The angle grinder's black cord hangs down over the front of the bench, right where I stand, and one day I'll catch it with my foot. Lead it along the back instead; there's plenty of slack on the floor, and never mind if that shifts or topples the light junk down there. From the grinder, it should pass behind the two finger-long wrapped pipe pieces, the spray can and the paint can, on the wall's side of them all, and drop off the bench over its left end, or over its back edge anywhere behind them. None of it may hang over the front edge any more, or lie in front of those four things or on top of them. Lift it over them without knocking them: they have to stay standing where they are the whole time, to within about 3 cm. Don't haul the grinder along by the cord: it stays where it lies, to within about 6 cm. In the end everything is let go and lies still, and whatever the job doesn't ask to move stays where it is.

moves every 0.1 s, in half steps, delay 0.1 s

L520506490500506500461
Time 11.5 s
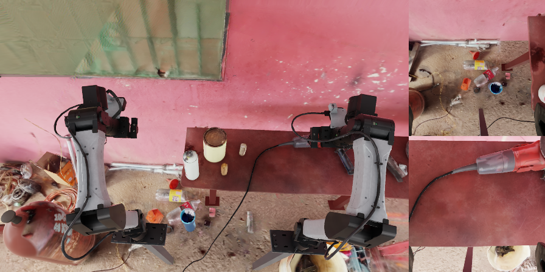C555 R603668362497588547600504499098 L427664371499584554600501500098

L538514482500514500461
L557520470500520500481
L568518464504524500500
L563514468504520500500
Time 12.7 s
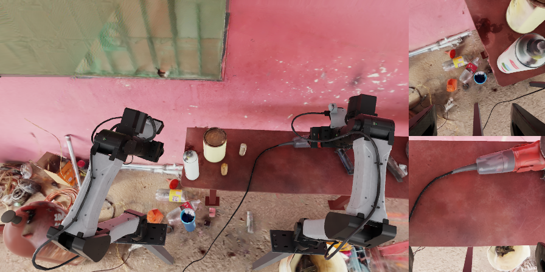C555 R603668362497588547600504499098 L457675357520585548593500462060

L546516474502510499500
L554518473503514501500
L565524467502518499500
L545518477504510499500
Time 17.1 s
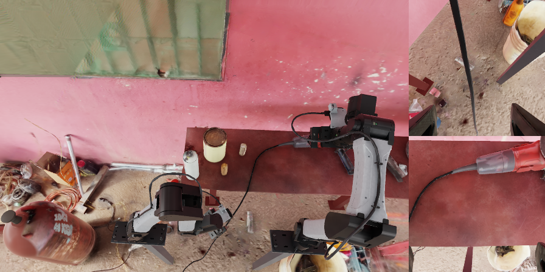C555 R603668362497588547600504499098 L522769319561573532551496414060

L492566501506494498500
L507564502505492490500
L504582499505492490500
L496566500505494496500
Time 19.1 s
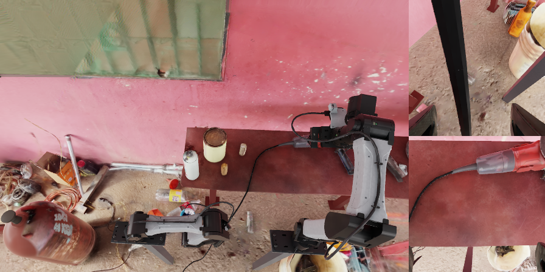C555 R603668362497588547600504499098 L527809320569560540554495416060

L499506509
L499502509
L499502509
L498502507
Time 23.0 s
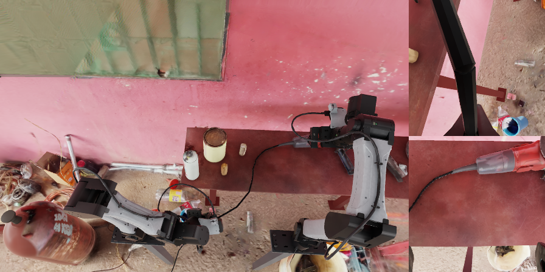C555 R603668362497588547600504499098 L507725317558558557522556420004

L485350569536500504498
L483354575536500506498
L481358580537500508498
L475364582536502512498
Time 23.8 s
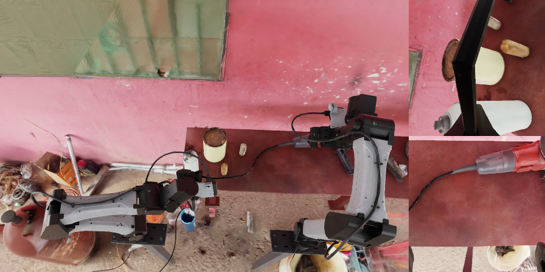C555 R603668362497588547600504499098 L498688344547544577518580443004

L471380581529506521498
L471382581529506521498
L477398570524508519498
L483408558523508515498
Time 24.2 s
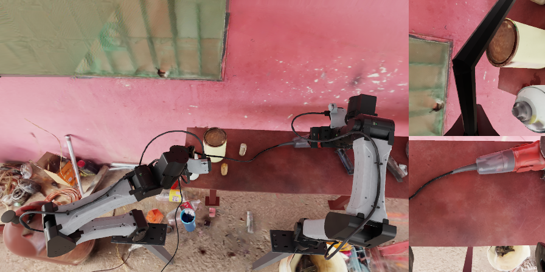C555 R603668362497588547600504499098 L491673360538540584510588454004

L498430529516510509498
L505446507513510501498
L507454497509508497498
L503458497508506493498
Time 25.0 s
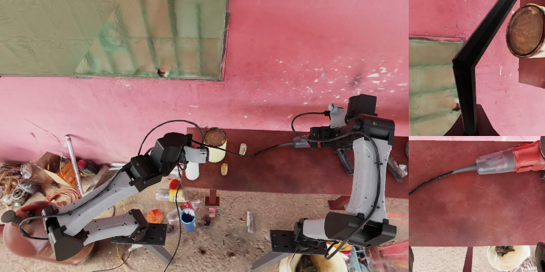C555 R603668362497588547600504499098 L489666366538538584500591459004

L497476497505500492498
L497484497504500494498
L499490498
hold
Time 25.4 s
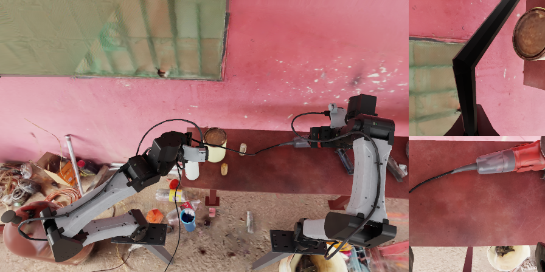C555 R603668362497588547600504499098 L489663366539535585502592461004

hold
hold
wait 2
L505482513503500503498
L510466528507500506498
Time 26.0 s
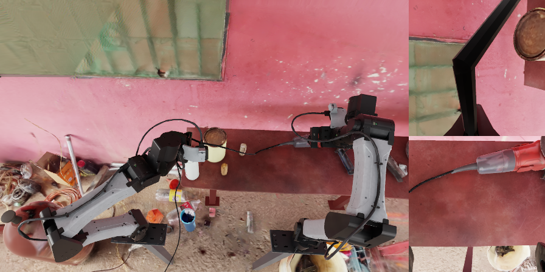C555 R603668362497588547600504499098 L489663366540534585503592461004

L519446551511500513498
L524440566513500519498
L531434576515500524498
L535426581519500527498
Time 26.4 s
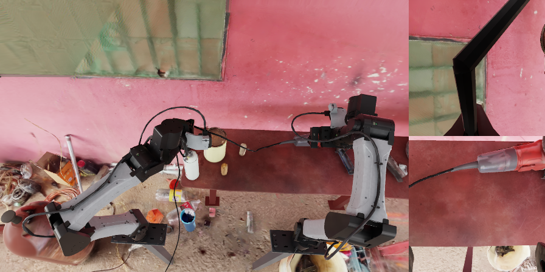C555 R603668362497588547600504499098 L492651374538529588501595468004

L539426588521498528498
L542430591522496530498
L540442600523492532498
L532448608523488534498
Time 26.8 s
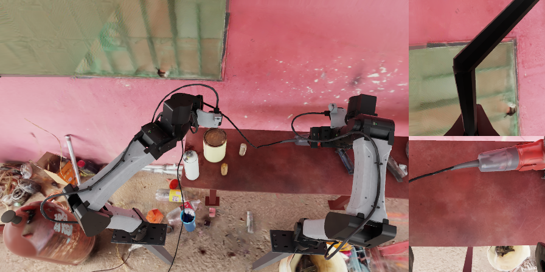C555 R603668362497588547600504499098 L500636387535522591491598480004

L509470605522486530498
L493492601518488525498
L482506594513490523498
L478520589508494516498
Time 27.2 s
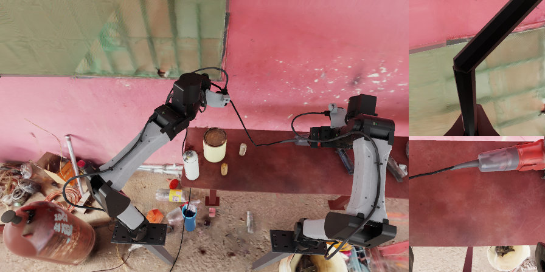C555 R603668362497588547600504499098 L502629404528513595482598492004

L476532586508498510498
L473542583505500507498
L472560581500500506498
L473582583496502506498
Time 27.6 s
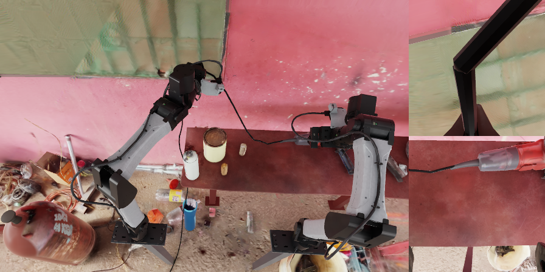C555 R603668362497588547600504499098 L497628416526505596481598500004

L473592583493502505498
L473598583493502503498
L477602581491502503498
L476608579489502504498
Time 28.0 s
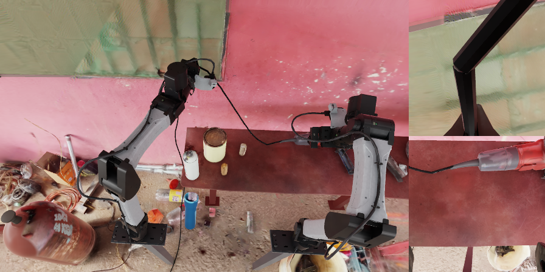C555 R603668362497588547600504499098 L492633428527500596483598505004

L476616579485502506498
L473622576484502504498
L472622574484502502498
L471626571481502501498
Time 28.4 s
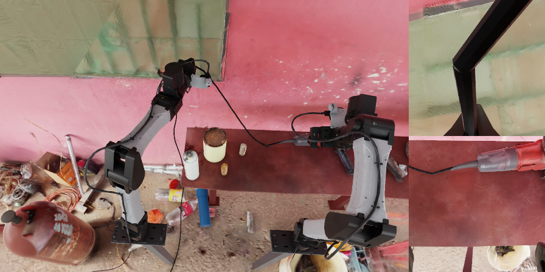C555 R603668362497588547600504499098 L489642439528500596483598505004

L468628568479502501498
L465626566478500499498
L462626559478500499498
L458622552478498498498
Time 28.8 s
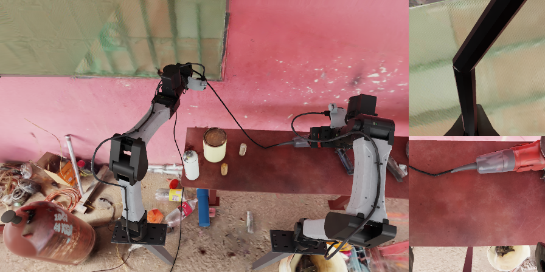C555 R603668362497588547600504499098 L485655448530505595483599500004

L454618547478498498498
L451624540473496497498
L451632535471496496498
L450634532471496496498
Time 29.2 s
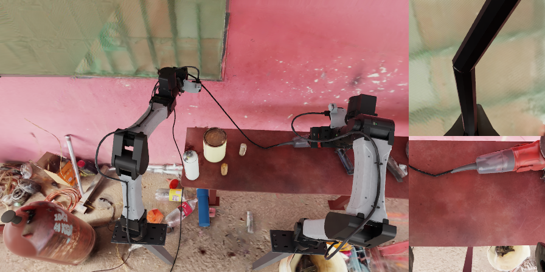C555 R603668362497588547600504499098 L480665454531511595485599494004

L449644523469496497498
L446652516464494496498
L445658512463494497498
L446660503462492495498
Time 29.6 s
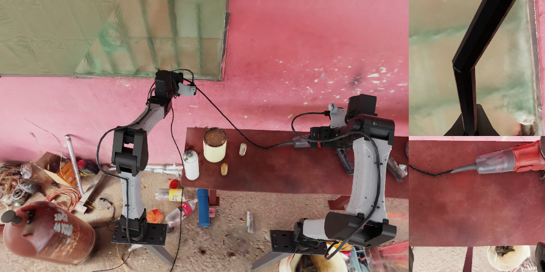C555 R603668362497588547600504499098 L474675457531517594487598486004

L457640499467494497498
L457644493465494498498
L456646491463494497498
L449662483458492496498
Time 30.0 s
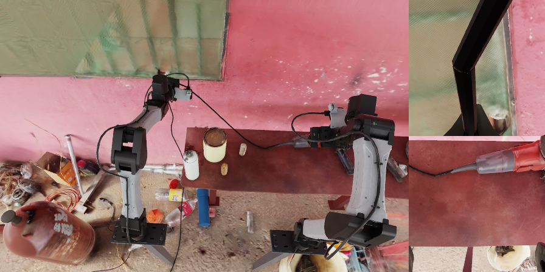C555 R603668362497588547600504499098 L469685457530524592489597478004

L456646484463494497498
L456650480463494497498
L457652476463492497498
L464638477465494498498
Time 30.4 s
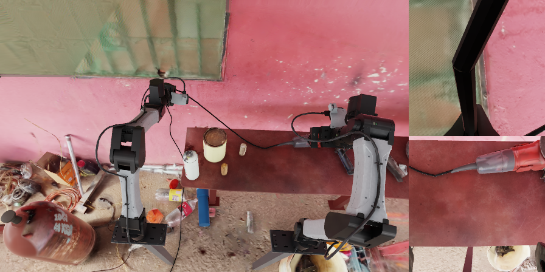C555 R603668362497588547600504499098 L464694456529532590492595469004

L459646470463492497498
L456652463460492496498
L461640465463492497498
L463642463462492495498
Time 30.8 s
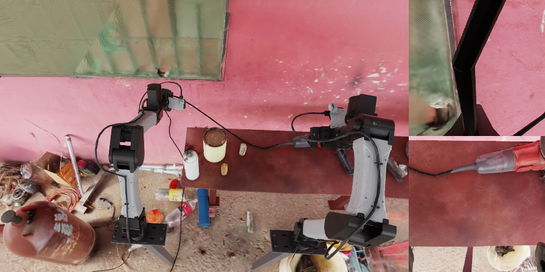C555 R603668362497588547600504499098 L459703454527539588494592461004

L462648455459492494498
L467636457464492496498
L464646449460492496498
L462648444459492494498
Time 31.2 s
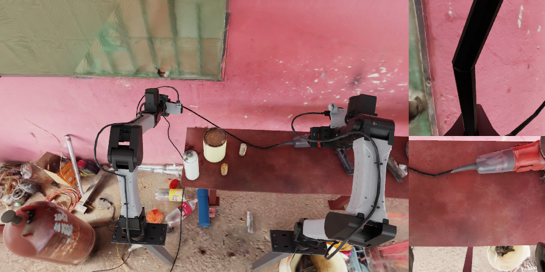C555 R603668362497588546600504499098 L455711451526546585497589454004

L470636449462492495498
L469642441459490494498
L470646432459488492498
L474636437461490493498
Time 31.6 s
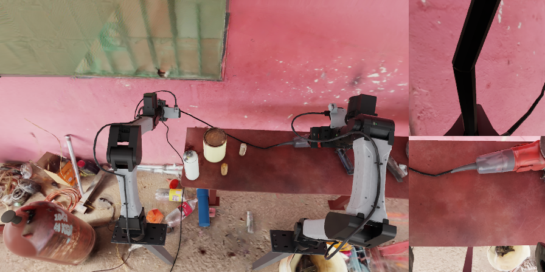C555 R603668362497588546600504499098 L452719448524552582501584446004

L476636434460490491498
L479640431458488490498
L482632434460490491498
L482644428458488490498
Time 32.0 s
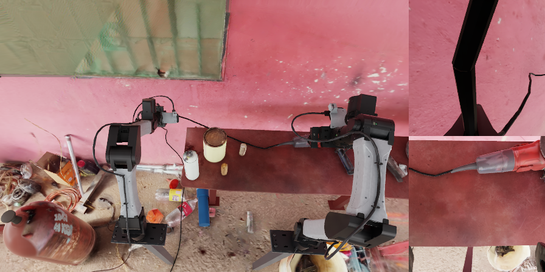C555 R603668362497588546600504499098 L449727444522558578507579439004

L485646425457488488498
L487634430460490491498
L490616440466494494498
L494612438467492493498
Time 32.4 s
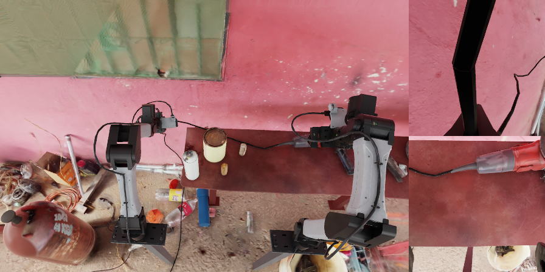C555 R603668362497588546600504499098 L447736440521564574513573433004

L494620434465490492498
L493628430462490491498
L494624432463490492498
L493610436468492495498
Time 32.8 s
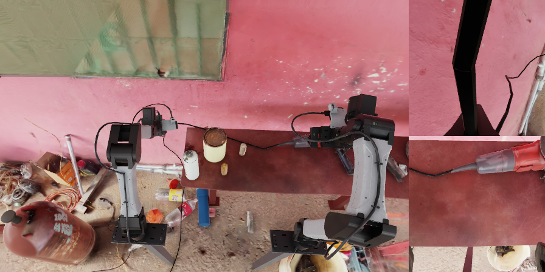C555 R603668362497588546600504499098 L446741438521567571518569430004

L494602438469494497498
L494602438469494497498
L494602438469494497498
L495602436469494497498
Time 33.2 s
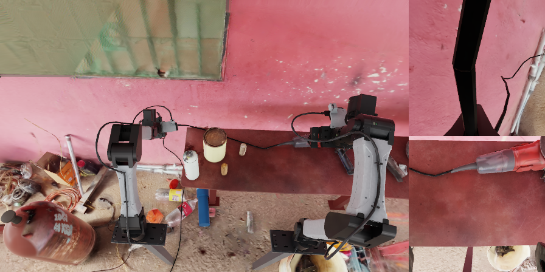C555 R603668362497588546600504499098 L446744437521569570522566428004

L495602436469494497498
L495600436469494497498
L496596437471496498498
L494590438471496498498
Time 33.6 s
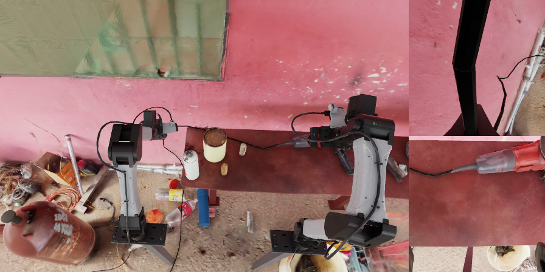C555 R603668362497588546600504499098 L446747436520570568524564427004

L495586440474498499498
L495584442474498499498
L495584442474498499498
L496584444474498499498
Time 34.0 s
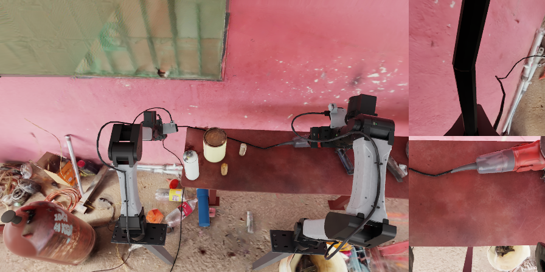C555 R603668362497588546600504499098 L446748435520571567525563426004

L497570452478498499498
L499542468487500500498
L500514487
L499504496
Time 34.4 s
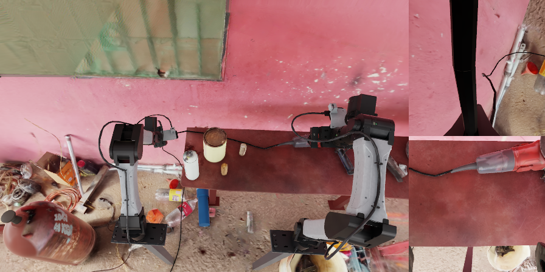C555 R603668362497588546600504499098 L446757429520577561526556421004

hold
hold
hold
hold
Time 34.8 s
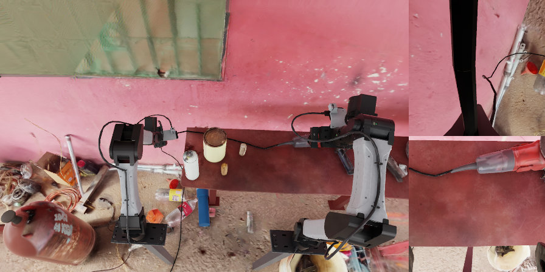C555 R603668362497588546600504499098 L446758428520577561526556421004

L499502498498500501540
L499502498498500501540
L500500500500500500531
L499498503502500499508
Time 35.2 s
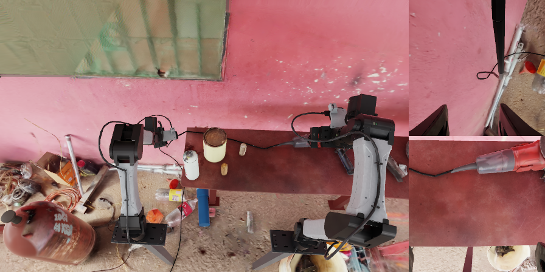C555 R603668362497588546600504499098 L445758428520578560526555420044

hold
hold
hold
hold
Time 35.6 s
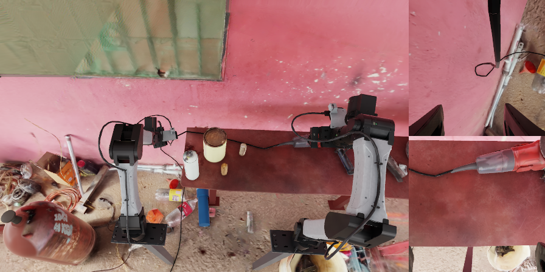C555 R603668362497588546600504499098 L445758428520578560526555420049

L493478486
L484456468
L474420452
L469376456511502500500
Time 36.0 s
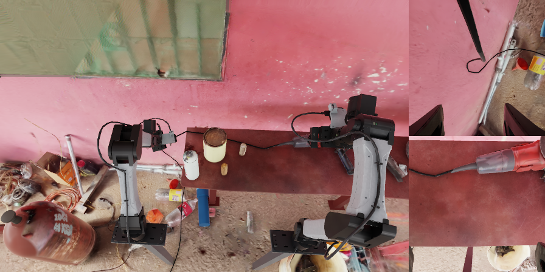C555 R603668362497588546600504499098 L443760422519581556527550418049

L472366466515504499500
L477382466513506500500
L490424478508506499500
L502452493507506497500
